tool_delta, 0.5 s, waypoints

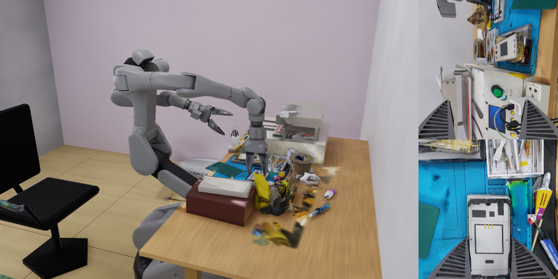R 230 767 1631, 5 100 -2, 90 -5 -43, 68. L 103 646 2018, 88 36 -30, -34 93 12, 119. Camera 805, 0 34 94, 100 0 0

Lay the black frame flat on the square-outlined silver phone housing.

R501499509500500499495 L500500500500500500499
